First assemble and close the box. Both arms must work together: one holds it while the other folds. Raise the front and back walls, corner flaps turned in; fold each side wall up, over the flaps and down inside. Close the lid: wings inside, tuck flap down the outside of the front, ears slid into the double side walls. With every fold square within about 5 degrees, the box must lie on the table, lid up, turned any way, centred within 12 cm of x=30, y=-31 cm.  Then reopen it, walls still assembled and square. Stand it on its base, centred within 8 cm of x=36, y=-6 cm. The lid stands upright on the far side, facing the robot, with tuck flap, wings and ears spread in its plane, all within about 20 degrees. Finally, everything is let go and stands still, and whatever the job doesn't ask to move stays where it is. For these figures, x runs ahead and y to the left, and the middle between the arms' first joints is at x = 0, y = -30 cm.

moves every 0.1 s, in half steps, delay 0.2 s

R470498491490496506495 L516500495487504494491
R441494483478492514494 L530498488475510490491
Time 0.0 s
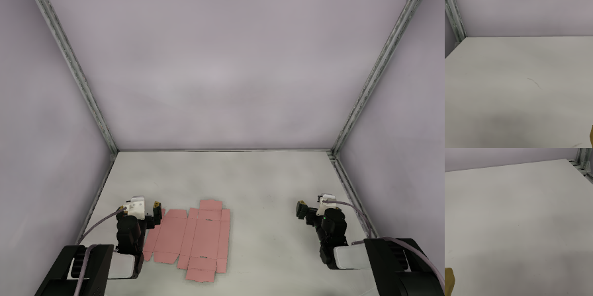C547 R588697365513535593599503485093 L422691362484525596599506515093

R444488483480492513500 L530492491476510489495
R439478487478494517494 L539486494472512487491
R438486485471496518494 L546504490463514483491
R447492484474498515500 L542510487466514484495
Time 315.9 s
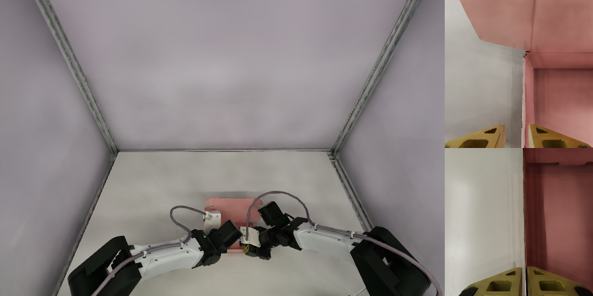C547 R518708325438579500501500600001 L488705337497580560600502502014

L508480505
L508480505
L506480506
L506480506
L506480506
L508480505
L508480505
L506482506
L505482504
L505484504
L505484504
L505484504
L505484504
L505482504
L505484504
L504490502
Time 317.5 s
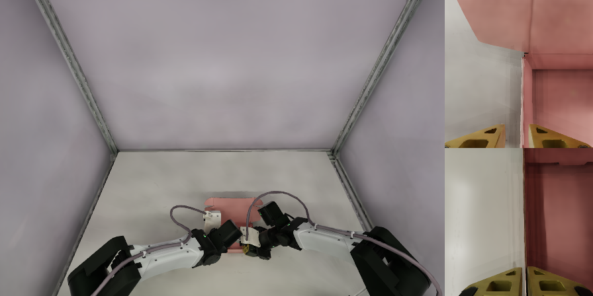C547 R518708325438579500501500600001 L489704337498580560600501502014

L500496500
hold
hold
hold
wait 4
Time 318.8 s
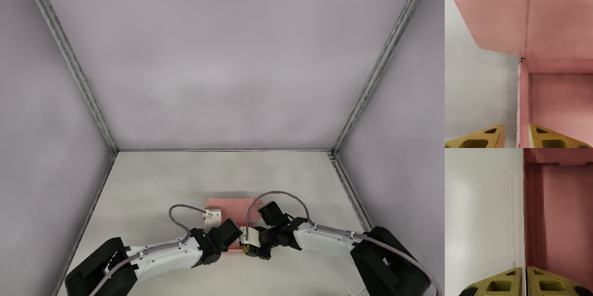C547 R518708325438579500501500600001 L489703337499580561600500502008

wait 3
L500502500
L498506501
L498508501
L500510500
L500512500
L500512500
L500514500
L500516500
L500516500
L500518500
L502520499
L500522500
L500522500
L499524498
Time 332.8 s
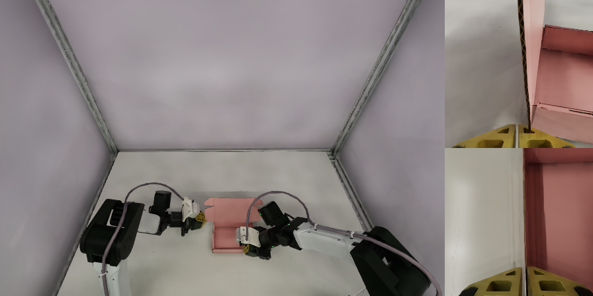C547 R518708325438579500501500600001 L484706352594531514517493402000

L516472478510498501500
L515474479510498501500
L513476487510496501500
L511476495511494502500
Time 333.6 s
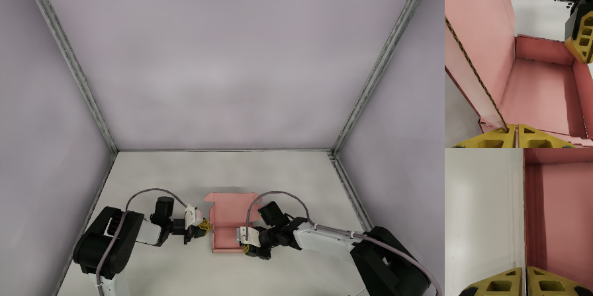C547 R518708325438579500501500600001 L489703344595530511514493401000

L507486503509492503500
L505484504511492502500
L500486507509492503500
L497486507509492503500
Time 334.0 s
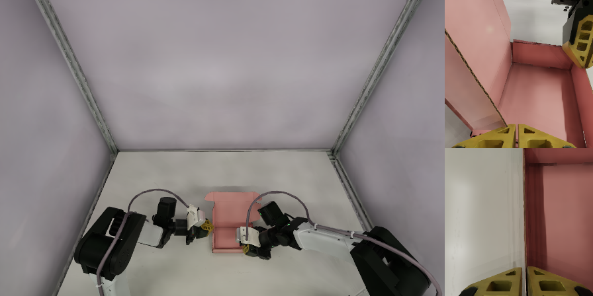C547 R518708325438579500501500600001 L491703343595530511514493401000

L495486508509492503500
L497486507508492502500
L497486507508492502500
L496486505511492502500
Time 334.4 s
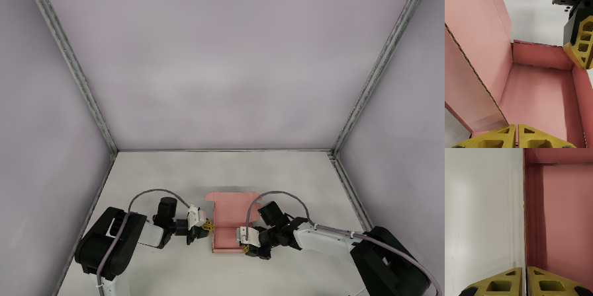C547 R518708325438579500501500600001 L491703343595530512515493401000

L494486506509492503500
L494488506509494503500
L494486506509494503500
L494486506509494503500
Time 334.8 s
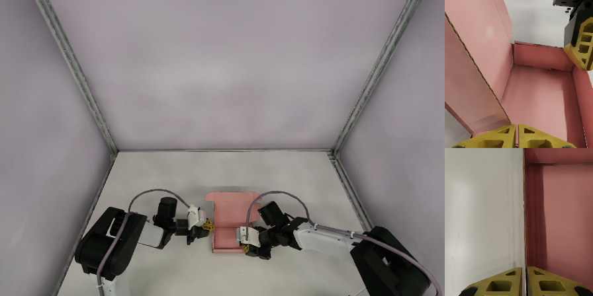C547 R518708325438579500501500600001 L491703343595530512515493401000

L494486506508494502500
L494486506508494502500
L494486506509494503500
L496486505509494503500
L494486506509494503500
L494486506509494503500
L494486506508494502500
L494486506508494502500
L494486506509494503500
L494486506509494503500
L494486506509494503500
L494486506508494502500
L496486505508494502500
L494486506509494503500
L494486506509494503500
L494486506509494503500
L494486506508494502500
L481484500508494502500
L467482493509494503500
L470482491506480506514
L476486489501466509507
L487492494496454512506
L492488510497446514500
L494482520499440513506
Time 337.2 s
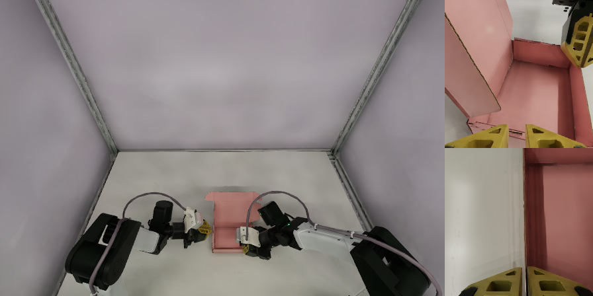C547 R518708325438579500501500600001 L488702340593532518522492403008

L488480526500436512505
L484482527500434512507
L481482529500432512500
L478482528500430512506
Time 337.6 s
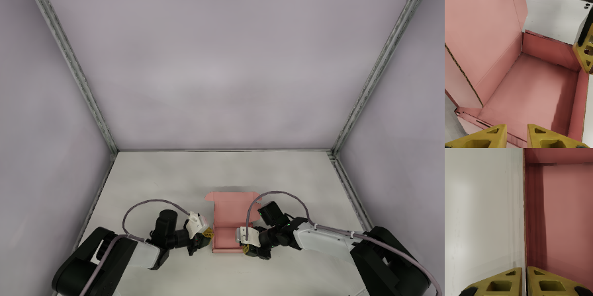C547 R518708325438579500501500600001 L490702338585541534542489410012

L475484528499430513500
L467492523494428513507
L462498522493426514505
L459498521493426514507
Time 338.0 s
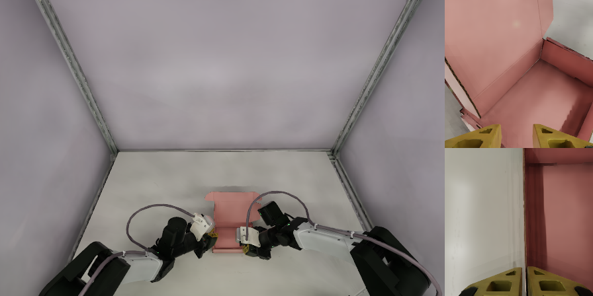C547 R518708325438579500501500600001 L493700338573546551562490422020

L460492523493426514505
L461482528497426514507
L463474528500426512500
L459474524500426512506
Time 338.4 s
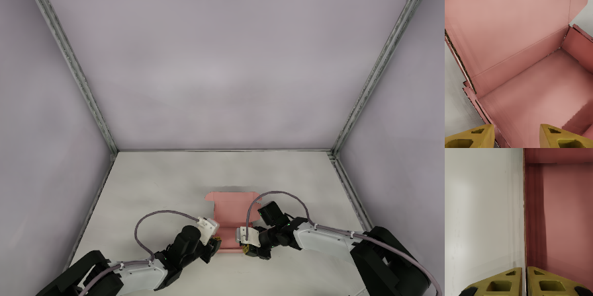C547 R518708325438579500501500600001 L493703336554556563580490440029

L456478521499426513500
L455482519498426515507
L455490515497426518505
L450496508497428521507
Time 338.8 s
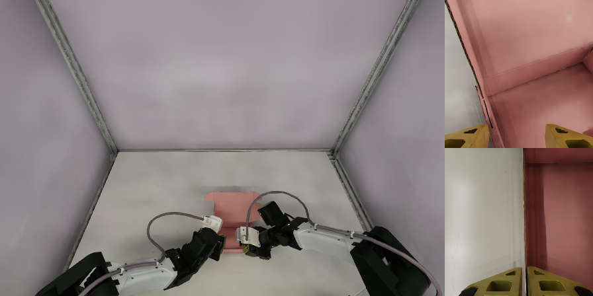C547 R518708325438579500501500600001 L494700337534561572593491463036

L447498503497428521505
L449494506502444518500
L456494509505460516500
L459492510509474513500
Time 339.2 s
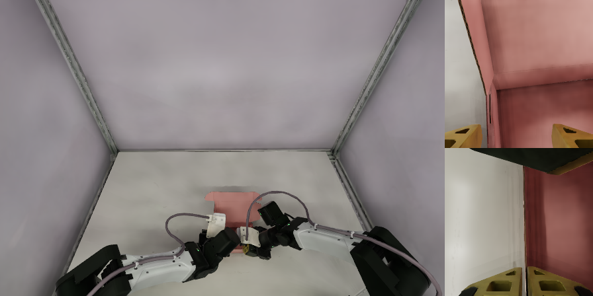C547 R518708325438579500501500600001 L495700338511567573599495489044

L471488514510482512500
L483484518512486511500
L487482518514488510500
L484482515514488510500
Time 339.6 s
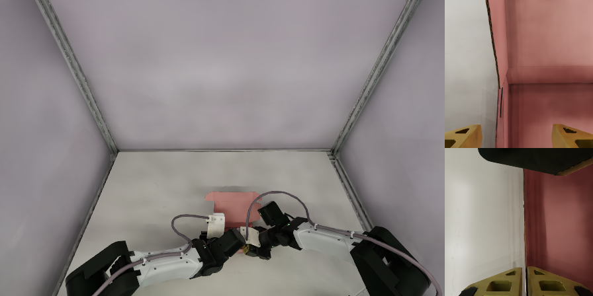C547 R518708325438579500501500600001 L493702338503570572600497499044

L478482514514488510500
L475480513514488510500
L477480512514490510500
L477480512514490510500
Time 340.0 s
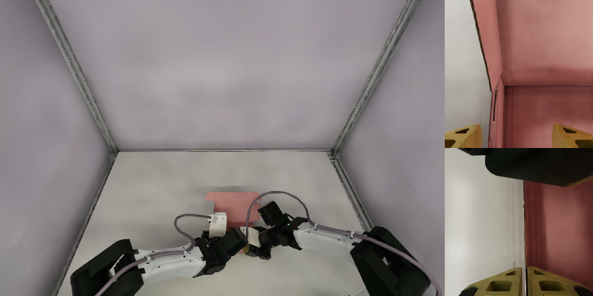C547 R518708325438579500501500600001 L494702338502569572600497499044

L477480512514490510500
L477480512514490510500
L477480512514490510500
L477480512513490509500
L480482513513490509500
L483484511510492505500
L485486510509494506500
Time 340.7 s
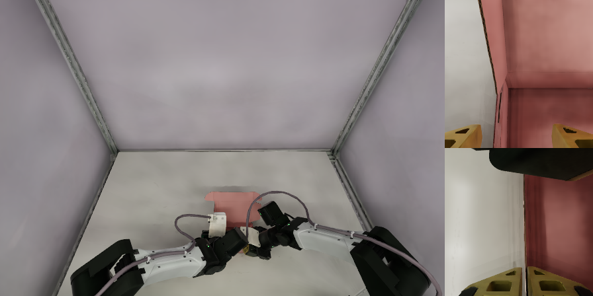C547 R518708325438579500501500600001 L493701339500568573600499501044

L487488509508494505500
L487488509508494505500
L487488509508494505500
L487488509508494505500
L487486509508494505500
L488488508507494503500
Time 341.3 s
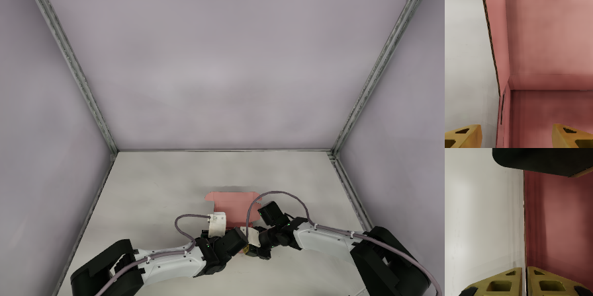C547 R518708325438579500501500600001 L493701339499568574600500501044

L492490505506496501500
L493492504
L495494503
L495494503
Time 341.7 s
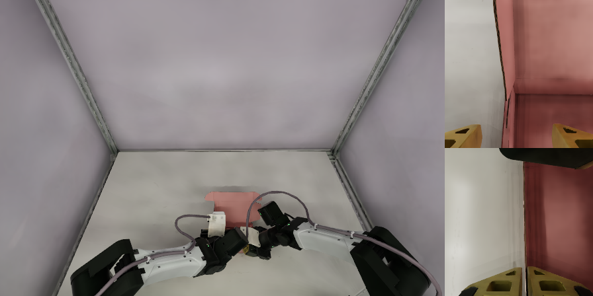C547 R518708325438579500501500600001 L492700339497566575600501503044

L495494503
L495494503
L495494503
L497494502
L497496502
L498496501
L498496501
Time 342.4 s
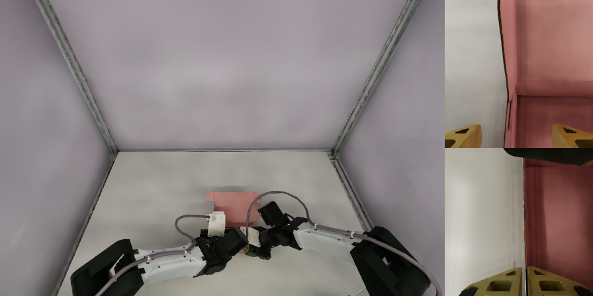C547 R518708325438579500501500600001 L492700340496566575600502503044

L498498515502498499486
L497498528502498499486
L499500536502498499492
L503500538
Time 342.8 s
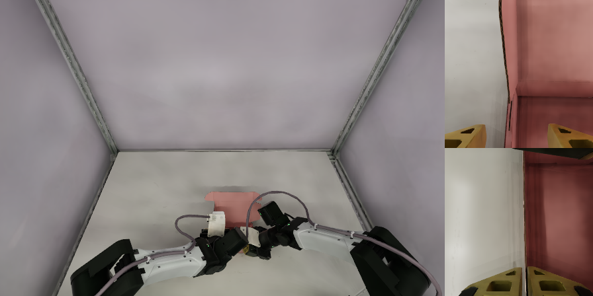C547 R518708325438579500501500600001 L491700340496565576600502504034

L507504533
L510504522
L511504521
L514506522
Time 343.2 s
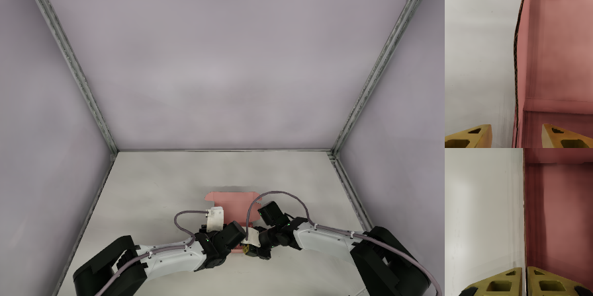C547 R518708325438579500501500600001 L490699344494565576600502507031

L515506526
L516506521498504497500
L516506518498506497492
L515506516498506497492
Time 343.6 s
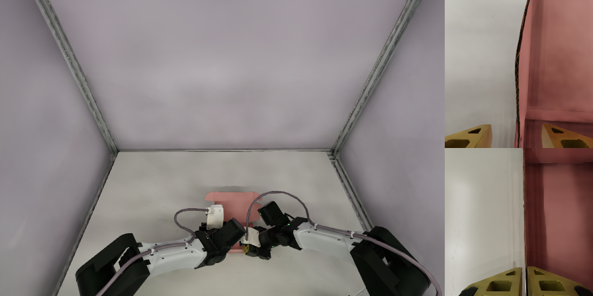C547 R518708325438579500501500600001 L490700346493564576600503507031

L513508513498506497495
L512506511497506495500
L515506509497506495477
L514504507497506495477
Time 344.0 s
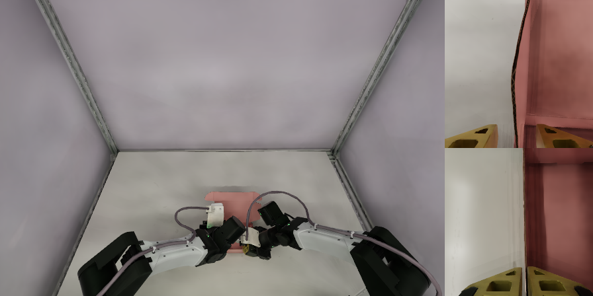C547 R518708325438579500501500600001 L490700348492564576600503507023

L514504507498506497493
L504506507
L505506508
L505506508
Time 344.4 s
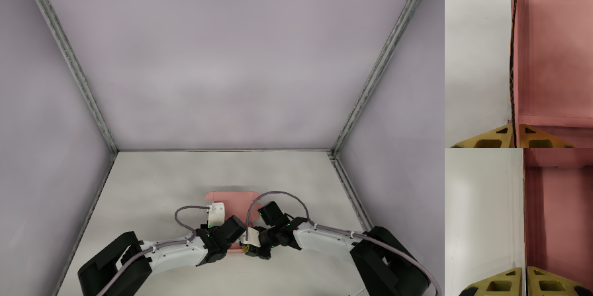C547 R517708325438579500500500600001 L491700348495565576600502506001

L504506507
L504506507
L504506507
L504506507
L504506507
L504504507
L504504507
L504504507
L502504503
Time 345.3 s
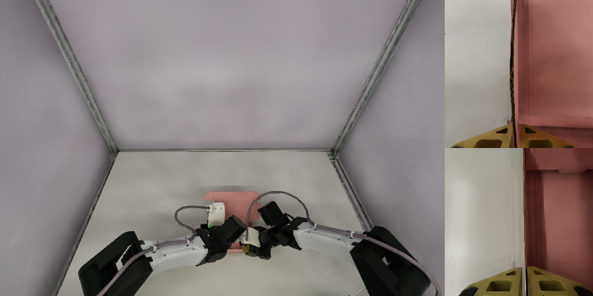C547 R517708325438579500500500600001 L491700348495565576600502506001

L504504502
L503504501
L503504501
L503504501
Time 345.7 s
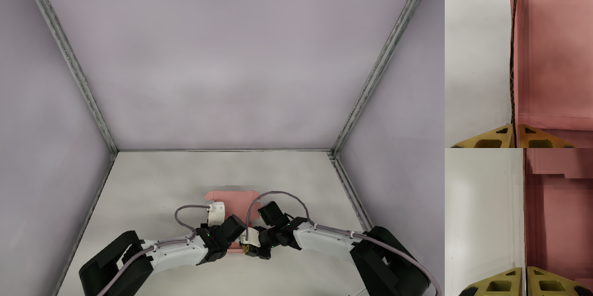C547 R517708325438579500500500600001 L491700349495565576600502506001

L503504501
L503504501
L503504501
L503504501
L503504498
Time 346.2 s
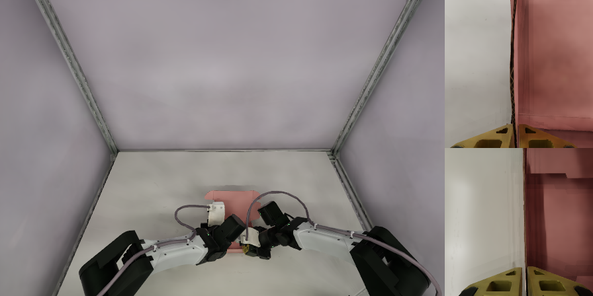C547 R517708325438579500500500600001 L491700349495565576600502505001

L503504498
L503504498
L503504498
L503502498
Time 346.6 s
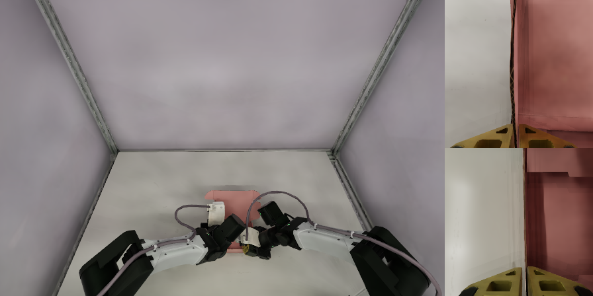C547 R518708325438579500500500600001 L491700349495565576600502505001

hold
L502502496
L500502493
L501500490
L500500488
L499500487
L496500486
L495498484
L495498482
L495498482
L494498483
L494498483
L494498483
L494498483
L494498483
L495498484
L495500484
L495500489
L495500492
L495500492
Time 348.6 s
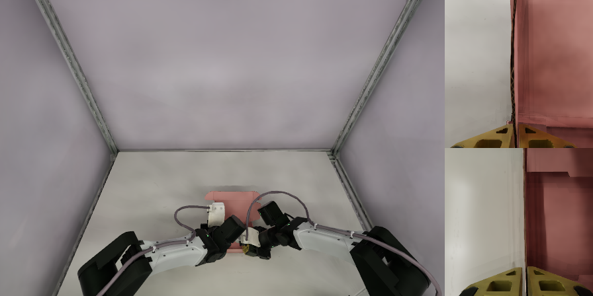C547 R518708325438579500500500600001 L491700348495565576600501505001

L495500492
L495500492
L495500492
L495500492
L494500494
L496500498
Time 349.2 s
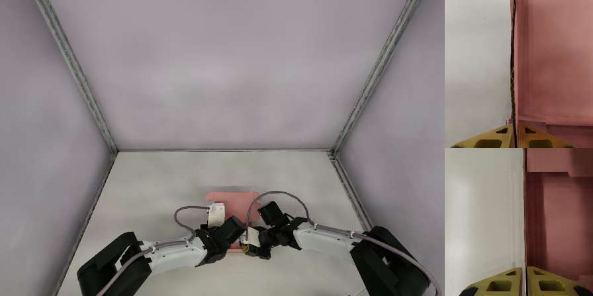C547 R518708325438579500500500600001 L491700347496565576600501505001

L496500500
L496500500
L496500500
L496500500
L496500500
L496500500
hold
R496496500501500502500 L498500501
R493490504503500505500 L500500500
R488486508504498507500
R485480510506498510500
R485476510506498510536
R485474510506498510536
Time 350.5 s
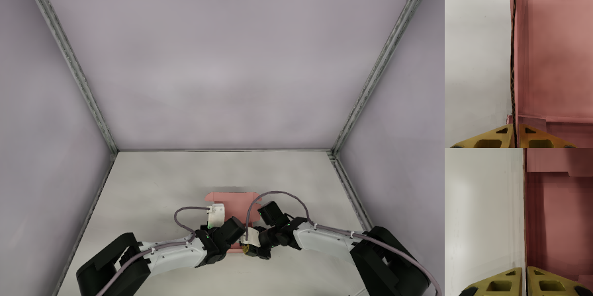C547 R518708325438579500500500600001 L491700347496565576600501505001

R483470511506498510523
R479464516509498513500
R488448515508498512500
R497434514508498509500
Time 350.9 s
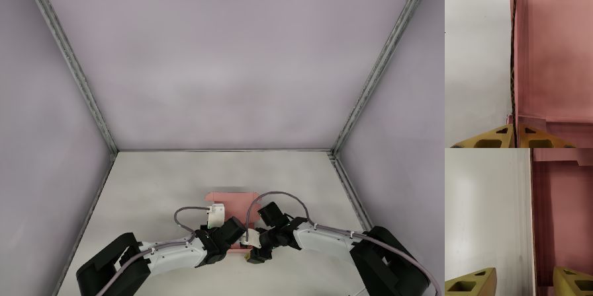C547 R519710323441580498501503600036 L491700347496565576600501505001

R503420515508498509500 L500498500500500500534
R507406519512498511500 L500498500500500500534
R530408528516498514500 L501498502502500499522
R548416534517496515500 L506494506
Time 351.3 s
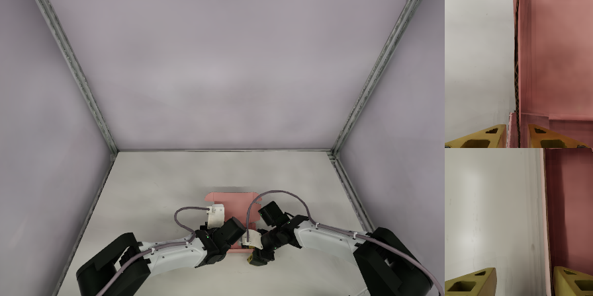C547 R522708321444583494501508600036 L490700346494566575600503505023

R542428532517494515500 L507492507504500495500
R525434532518500531500 L505494478504500495500
R507436536522504545500 L502496447504500495500
R493438533523504547500 L501496450504500495500
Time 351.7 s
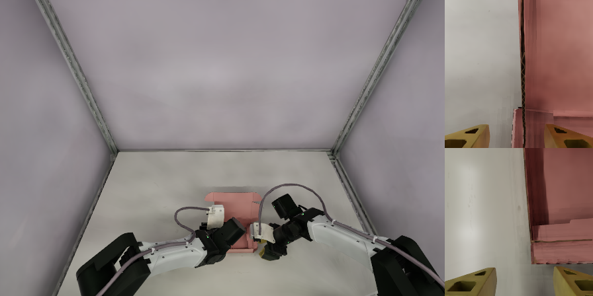C547 R532703324446584496505507600036 L490701346494567574600504504034

R491444534523506551500 L490490462507496496500
R489442543528510558500 L480488477508492495500
R498438553532516565506 L483490485506508498500
R501432557536518567506 L496488491503528498500
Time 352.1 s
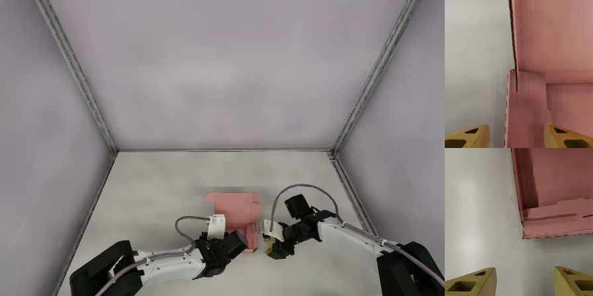C547 R537703325437578500512509599036 L491701337496568573600504501034

R499424562537518569506 L509486499502542499500
R501420564539518568500 L527484504501554494500
R503418564540518567500 L534482509501558494505
R507420562539516565500 L538484507501562494505
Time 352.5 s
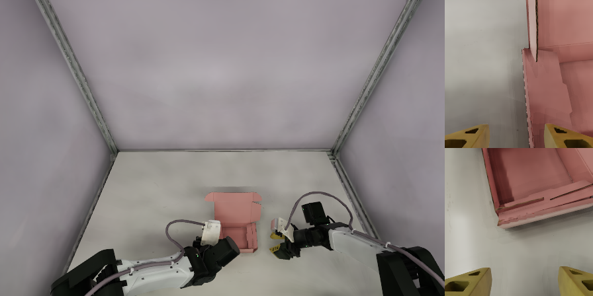C547 R542704329424563513525510596043 L487702332502569572599507490034

R488432574536508553500 L542482506502564492500
R470440583534498538500 L544480505502564492500
R467438571533494526500 L540478507505550490500
R470432564535492521500 L542476506505552490500
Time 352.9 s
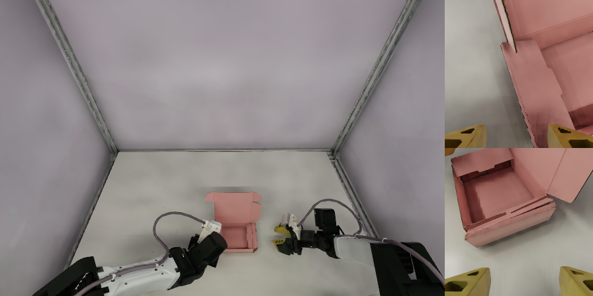C547 R544704336415546528537513592044 L487702331519573566593507465038

R470426560535490518500 L541476505505556490500
R471434552532490517500 L538476504503562491505
R473438543530490514500 L539474501504566488505
R477440534529490515500 L541474497504568488500
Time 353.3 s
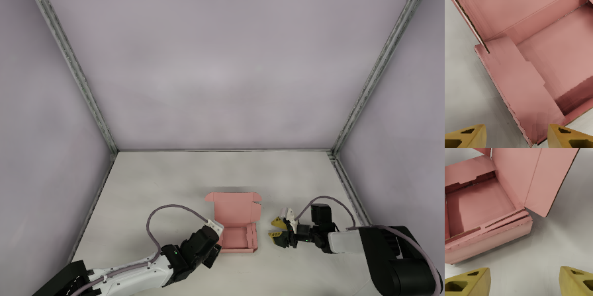C547 R543705343414542530538512591044 L489703330532576557583506445039

R478438533529490512500 L542474495502570489500
R480438532529490512500 L541474493503572491500
R480438527529490512500 L541470493503572491500
R481440526528490513500 L542470495503572491505
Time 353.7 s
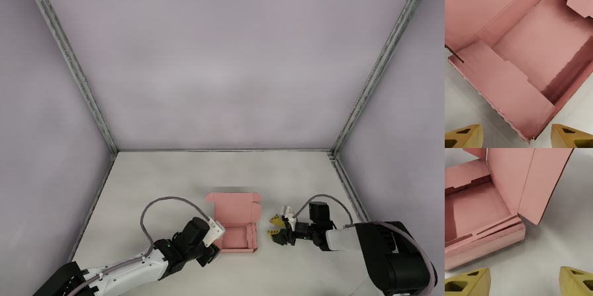C547 R542705345414541531538512592044 L490703329545578543566503425042

R482442524526490512500 L539478494502572492505
R482442524526490512500 L534484490500572493500
R482442524526490512500 L530486488497570492500
R482442524526490512500 L529484486497570492500
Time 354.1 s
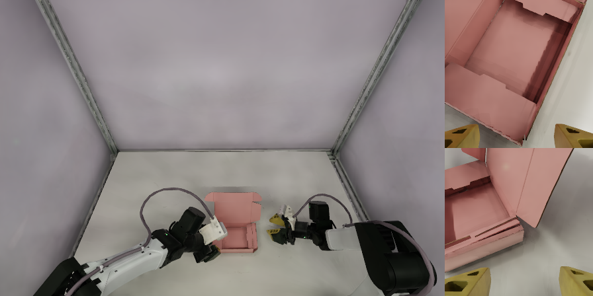C547 R542704345414541531538512592044 L492701328555579527542501409047

R484442522526490512500 L529486486497570492500
R482442521526490512500 L527492487498554489500
R482442521526490512500 L525500491500536488500
R484442522526490512500 L520502494500522488500
